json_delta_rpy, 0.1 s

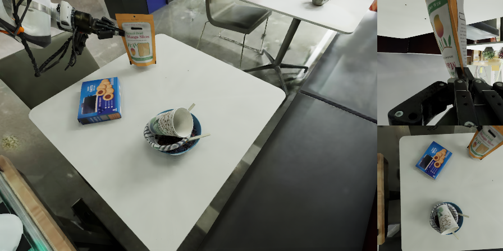R 703 294 160, 67 -66 -34, 70 71 1, 6. Camera 303 -394 568, 43 36 -83, 63 -77 -1

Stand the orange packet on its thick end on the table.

{"arm": {"position": {"x": 0.9, "y": 0.0, "z": -2.5}, "rotation": {"roll": 0.9, "pitch": -0.9, "yaw": -0.3}, "grip": 0.00}}
